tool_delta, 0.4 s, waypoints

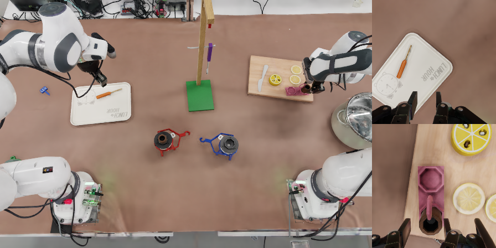R 602 974 566, 0 100 0, -4 0 100, 50. L -357 779 483, 0 100 0, 72 0 -70, 28. Camera 1045, -1 93 36, 100 1 0

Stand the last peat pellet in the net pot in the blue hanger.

R501503505500501502501 L500500499500500500501
